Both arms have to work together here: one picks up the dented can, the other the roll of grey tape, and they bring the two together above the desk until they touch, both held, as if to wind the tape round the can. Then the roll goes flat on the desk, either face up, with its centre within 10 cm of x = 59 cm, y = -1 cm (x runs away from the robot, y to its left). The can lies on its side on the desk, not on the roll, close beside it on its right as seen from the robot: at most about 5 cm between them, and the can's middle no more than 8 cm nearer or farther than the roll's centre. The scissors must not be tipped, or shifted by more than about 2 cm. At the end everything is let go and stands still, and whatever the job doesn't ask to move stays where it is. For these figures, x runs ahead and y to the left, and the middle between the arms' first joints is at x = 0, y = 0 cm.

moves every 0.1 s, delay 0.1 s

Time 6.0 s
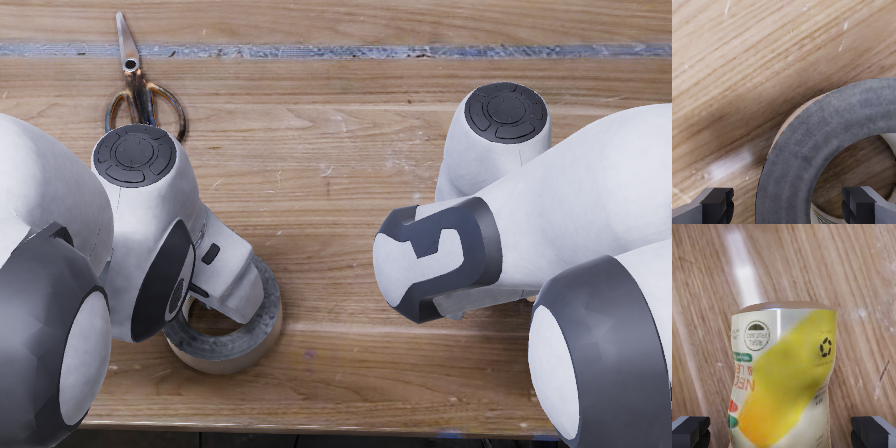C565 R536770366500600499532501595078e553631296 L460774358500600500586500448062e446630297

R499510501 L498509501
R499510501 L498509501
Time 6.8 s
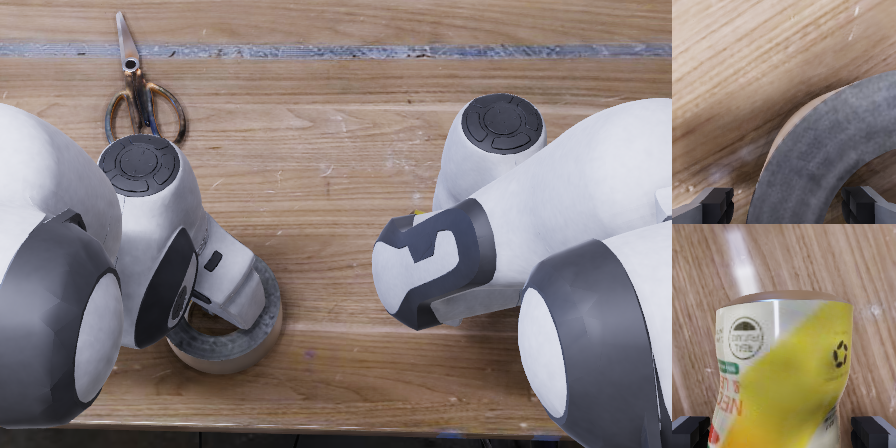C565 R536775366500600499531501595078e552633299 L460778359500600500586500448062e446633300

L498500501
L498500501
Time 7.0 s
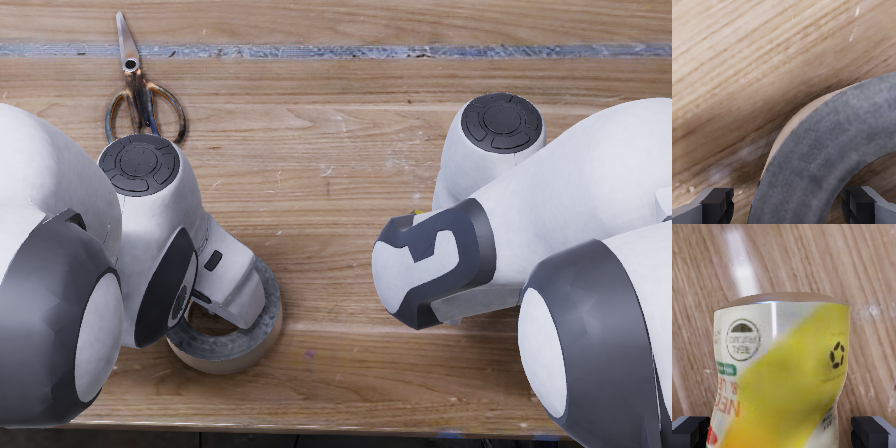C565 R536774367500600500532501595078e552633299 L460778359500600500586500448062e446633300

hold
L498500501
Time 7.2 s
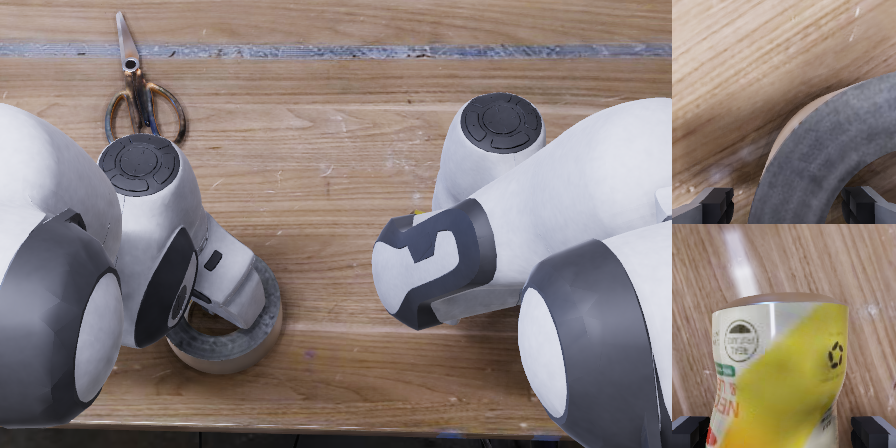C565 R536774367500600500533500594078e552633299 L460778359500600500586500448062e446633300

L498500500
hold
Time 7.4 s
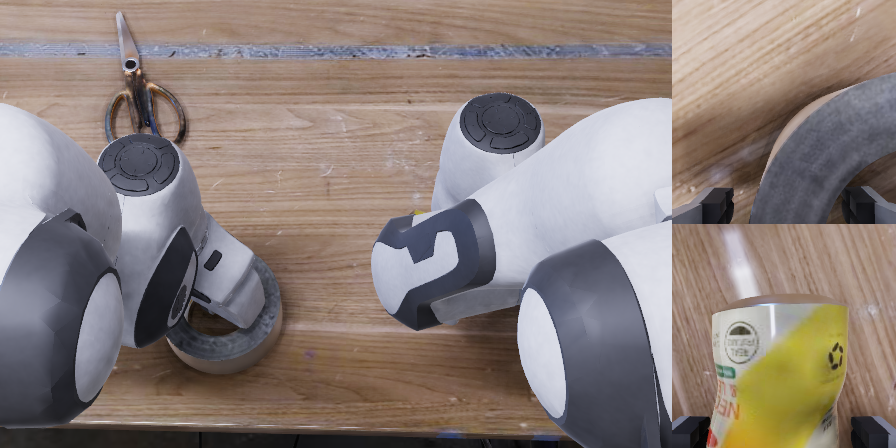C565 R536774366500600500533500594078e552633299 L460778359500600500586500449062e446633300

hold
hold
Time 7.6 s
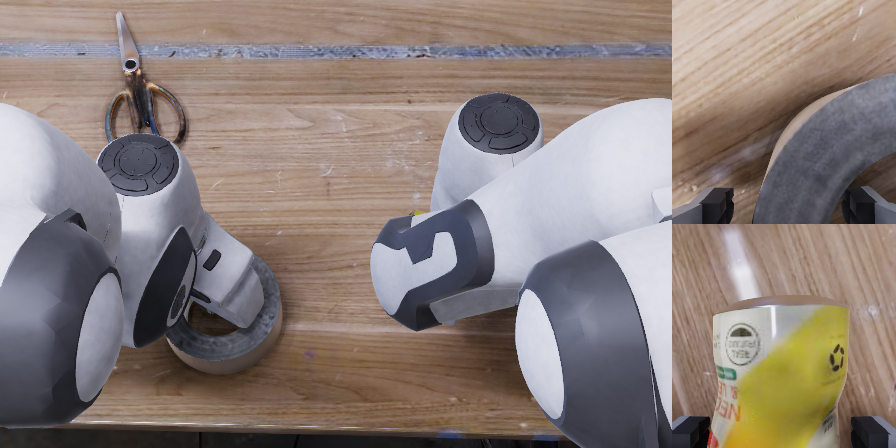C565 R536774366500600500533500594078e552633299 L459778359500600500586500449062e446633300

hold
hold
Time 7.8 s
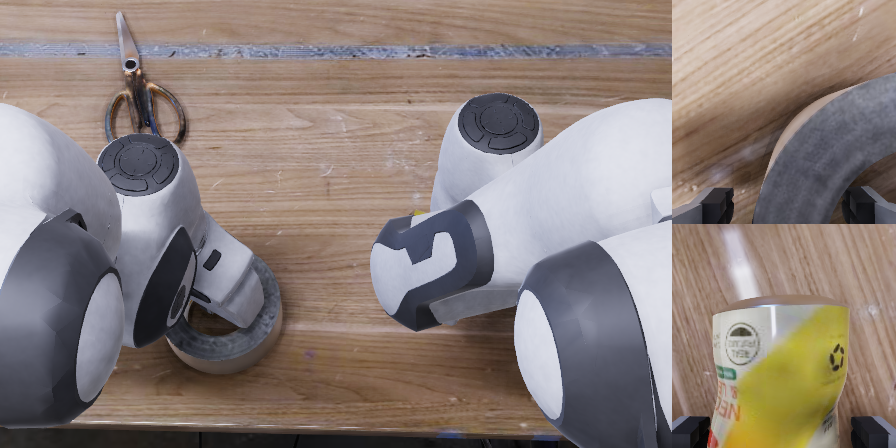C565 R536774366500600500533500594078e552633299 L459778359499600500586500449062e446633300

R500501500500499500494 L500500500500500500494
R500501500500499500494 L500500500500500500494
R500500500500499500487 L500500500500500500487
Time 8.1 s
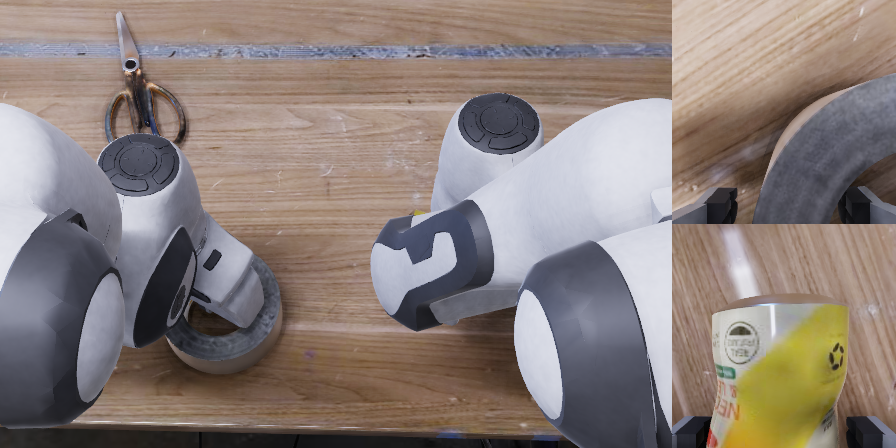C565 R536775366500600500533500594068e552634299 L459778359499600500586500449052e446633300

R500500500500499500487 L500500500500500500487
R500500500500499500487 L500500500500500500487
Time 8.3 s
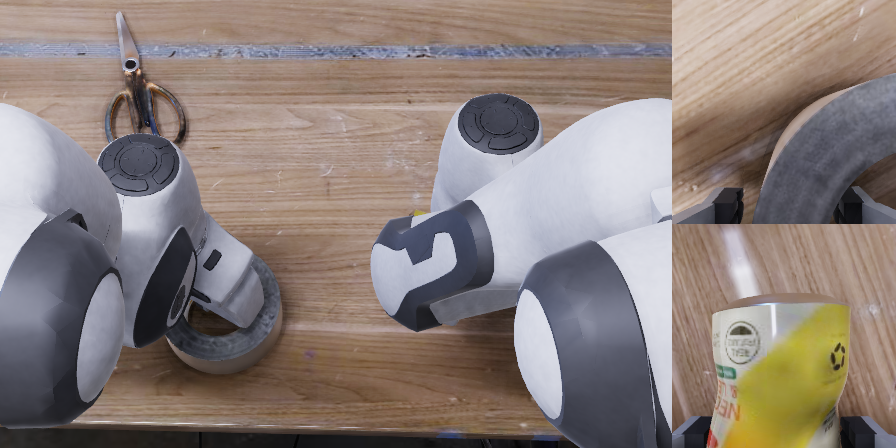C565 R536775366500600500533500594063e552634299 L459778359499600500586500449042e446633300

R500500500500499500487 L500500500500500500487
R500500500500499500494 L500500500500500500487
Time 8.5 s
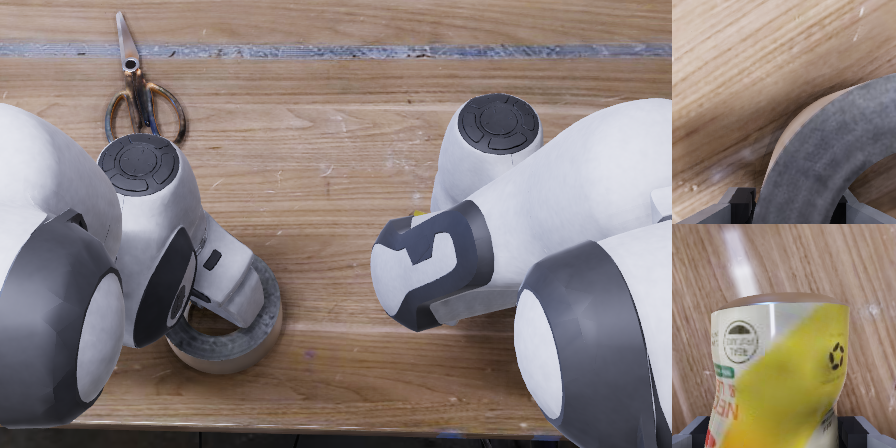C565 R536775366500600500533500594060e552634299 L459778359499600500586500449032e446633300

R500500500500499500494 L500500500500500500487
R500500500500500500494 L500500500500500500494
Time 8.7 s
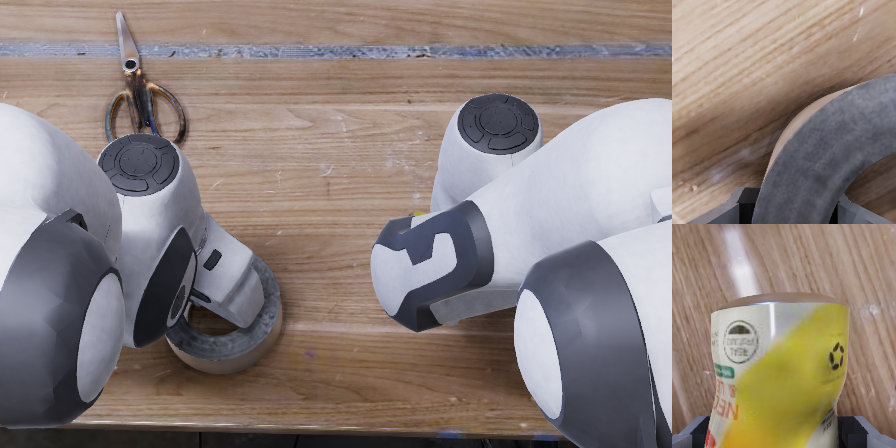C565 R536775366500600500533500595060e552634299 L459778359499600500586500449029e446633300

R500500500500500500504 L500500500500500500494
R500493500 L500493500500500500494
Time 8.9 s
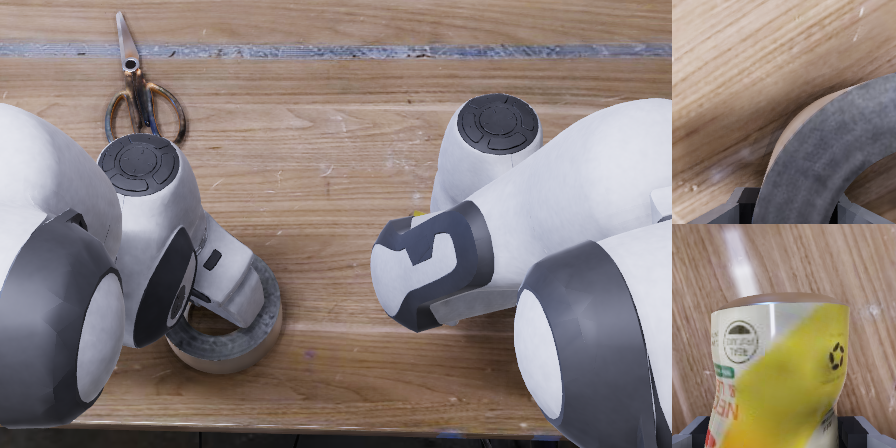C565 R536775366500600500533500595060e552634299 L459778359499600500586500449029e446633300

R500486500 L500486500500500500504
R500472500500498500500 L500473500500498500500
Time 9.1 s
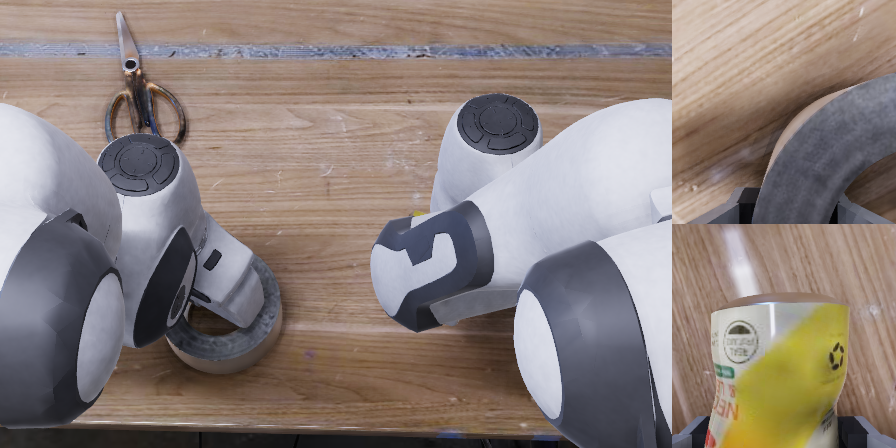C565 R536775367500600500533500595060e552633299 L459778359499600500586500449029e446633300

R501458499 L500459500500496500500
R501440498499495500500 L500440500500492500500
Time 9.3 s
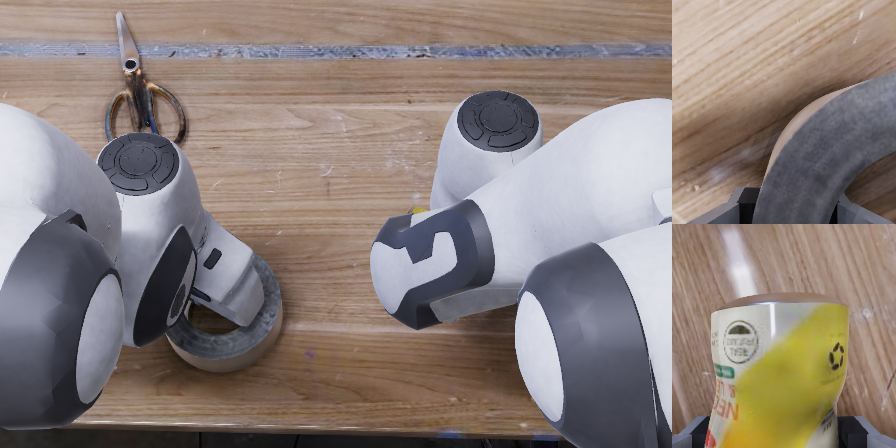C565 R536773368500600501532499595060e552633298 L459777359499600500586501450028e446632299

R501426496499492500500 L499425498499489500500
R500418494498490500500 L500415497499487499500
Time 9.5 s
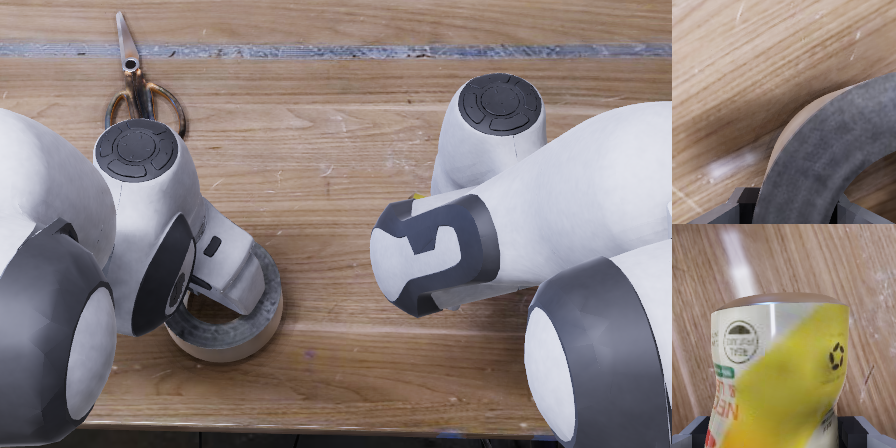C565 R535764369501600501530498595060e553628292 L459770361499600500589501454028e445628294

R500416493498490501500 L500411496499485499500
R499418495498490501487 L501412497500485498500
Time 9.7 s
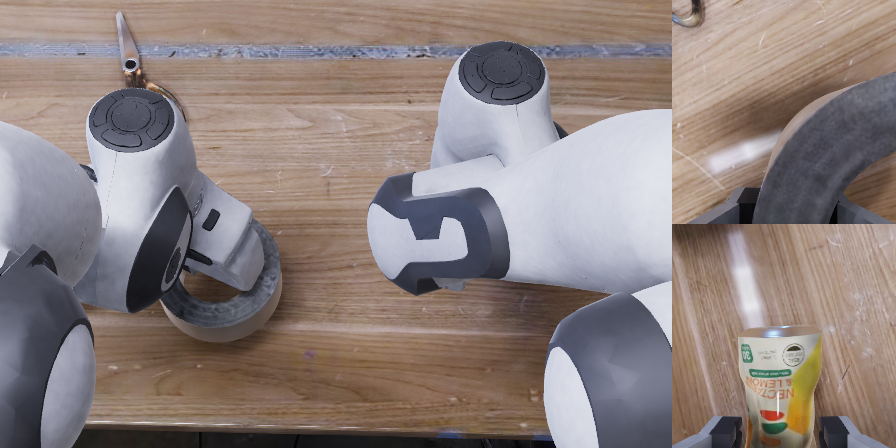C565 R534752370501600502525498597053e554624285 L459759363498600500592502460028e444623286

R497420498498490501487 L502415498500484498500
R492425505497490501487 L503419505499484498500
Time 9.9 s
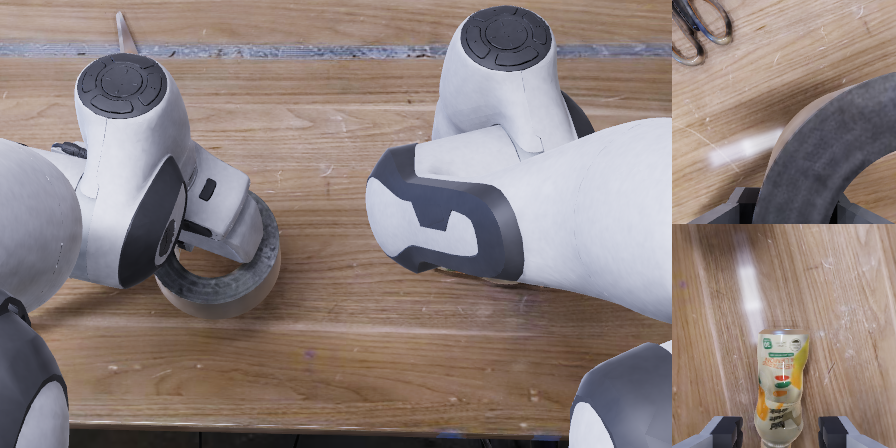C565 R534743371501600502522498598033e555621280 L459751364498600501594502465028e443620280

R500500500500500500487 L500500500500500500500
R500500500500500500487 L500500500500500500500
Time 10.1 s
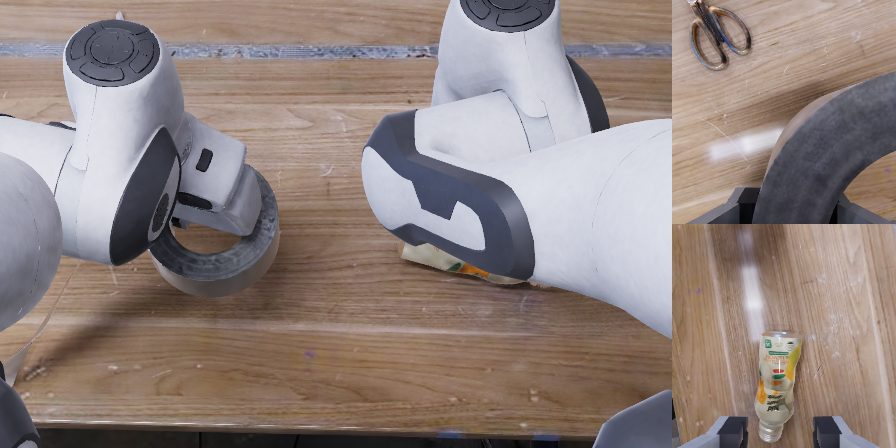C565 R533732373502600504518496598018e556619275 L459739366498600502596503472028e442618275

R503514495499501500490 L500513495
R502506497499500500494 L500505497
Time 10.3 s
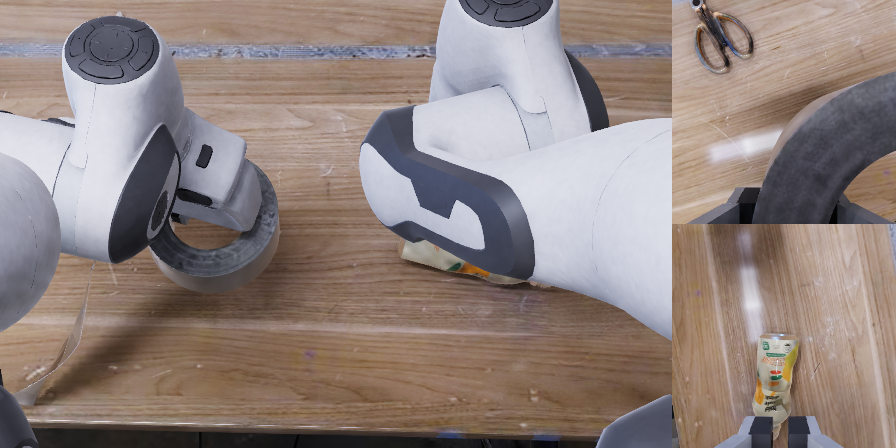C565 R533735372502600503518497598013e556619275 L459743365498600501596503471028e442618275

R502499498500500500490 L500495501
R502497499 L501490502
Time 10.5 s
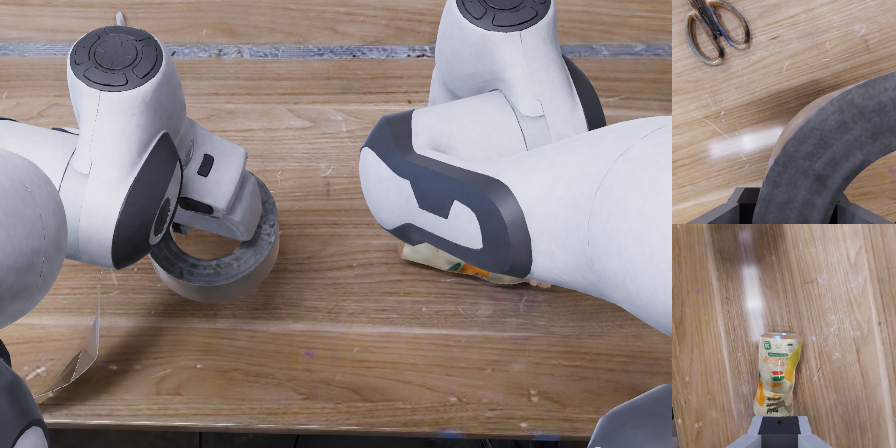C565 R533736372502600502518498598000e556619276 L459745364497600500596503471028e443619277

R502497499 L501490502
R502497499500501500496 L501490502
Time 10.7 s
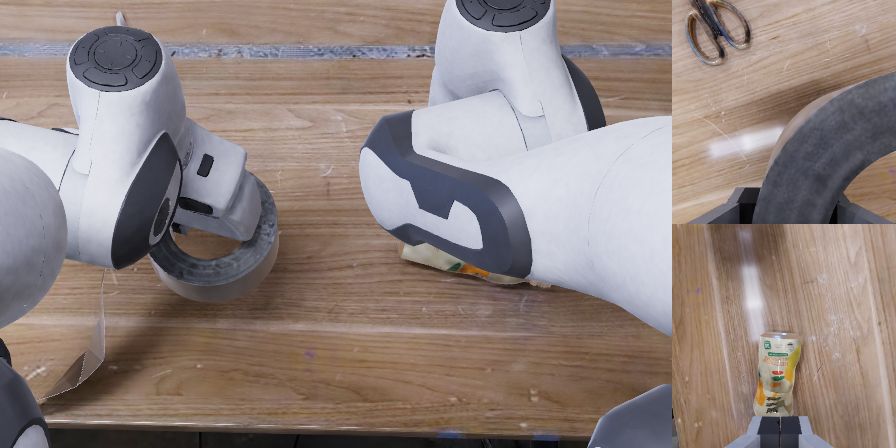C565 R533736372502600502518497598001e556619276 L459745364497600500596503471028e443619277

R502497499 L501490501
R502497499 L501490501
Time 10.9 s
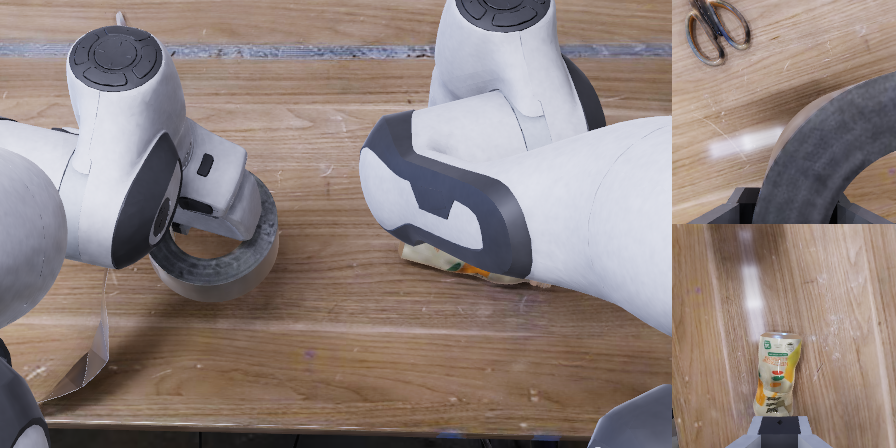C565 R533736372502600502518497598000e556619276 L459745364497600500596503471028e443619277

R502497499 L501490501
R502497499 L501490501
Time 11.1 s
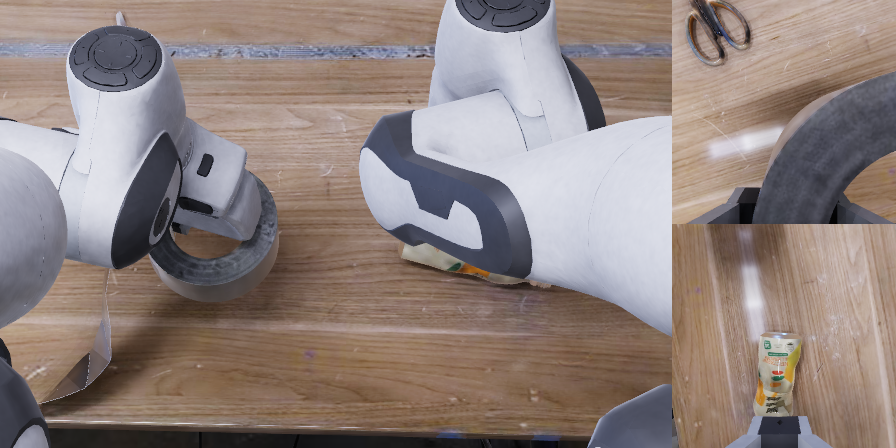C565 R533736372502600502518497598000e556619276 L459745364497600500596503471028e443619277

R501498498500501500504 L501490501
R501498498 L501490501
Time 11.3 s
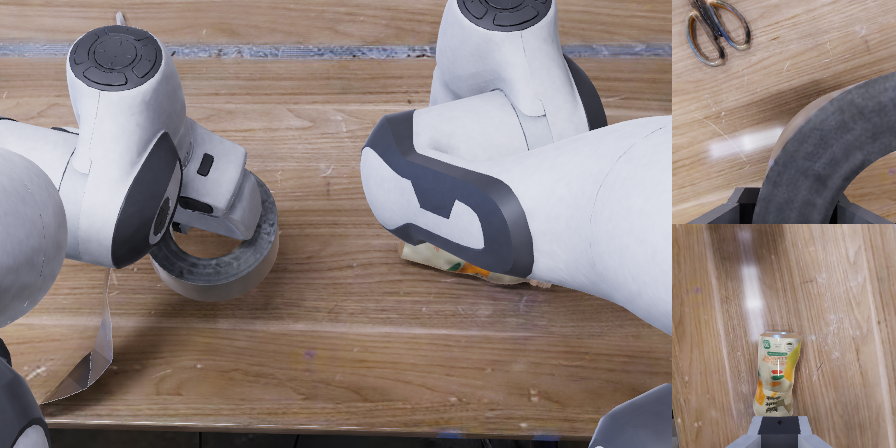C565 R533736372502600502518497598000e556619276 L459745364497600500596503471028e443619277

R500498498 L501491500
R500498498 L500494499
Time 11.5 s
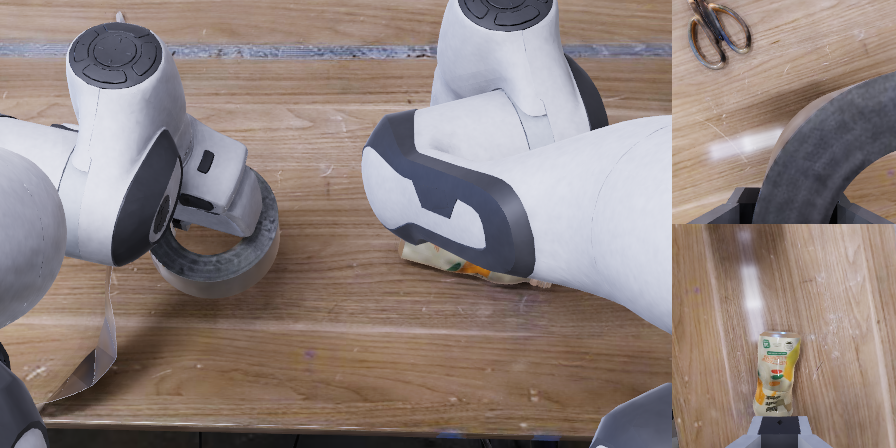C565 R533736372502600502519497598000e556619276 L459744365498600501596503471028e442618276

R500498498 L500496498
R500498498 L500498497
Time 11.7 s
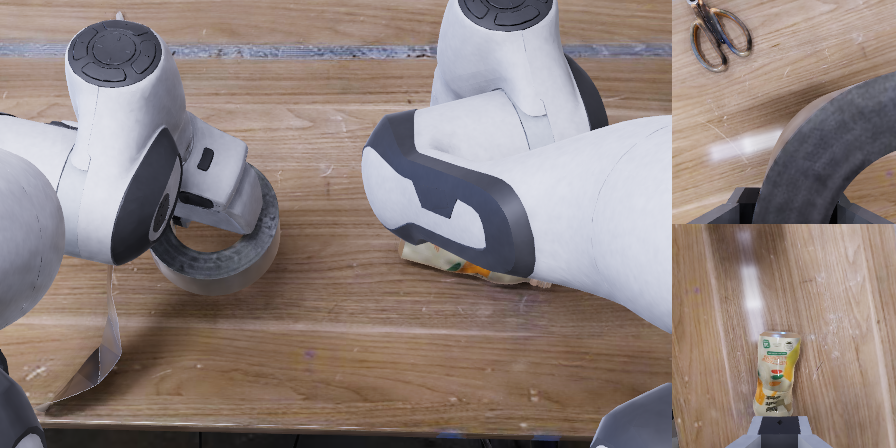C565 R533736372502600502519497598000e556619276 L459743365498600502596503471028e442618276

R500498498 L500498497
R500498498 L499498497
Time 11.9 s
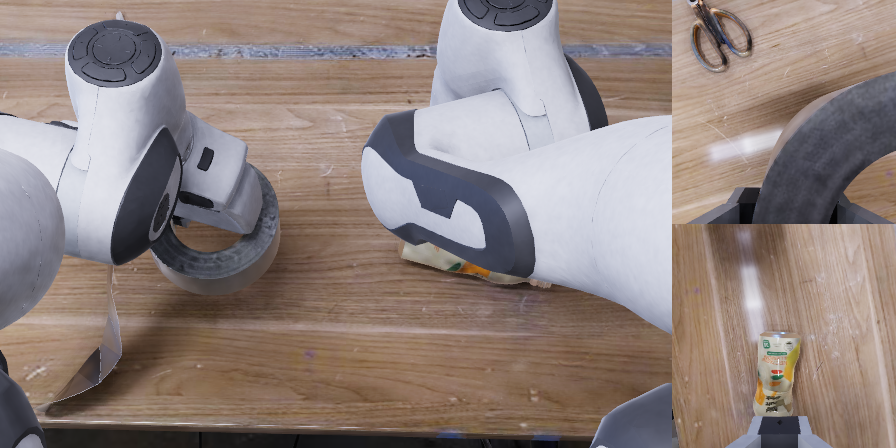C565 R533736372502600502519497598000e556619276 L459743365498600502596503471028e442618276

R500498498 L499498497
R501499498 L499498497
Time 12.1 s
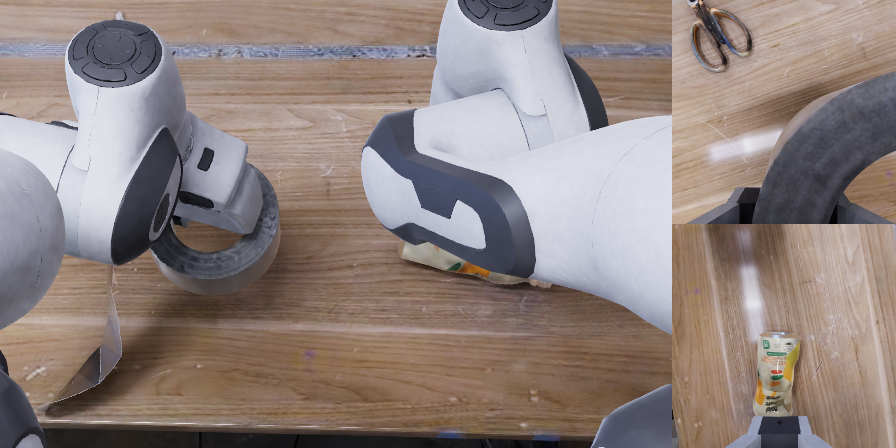C565 R533735373502600503519497598000e556619276 L459743365498600502596503471028e442618276

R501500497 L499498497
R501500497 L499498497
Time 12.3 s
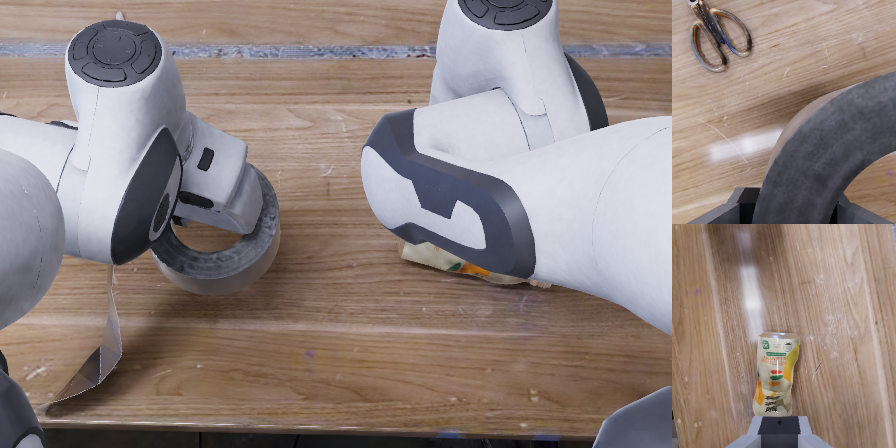C565 R533735373502600503519497598000e556619276 L459743365498600502596503471028e442618276

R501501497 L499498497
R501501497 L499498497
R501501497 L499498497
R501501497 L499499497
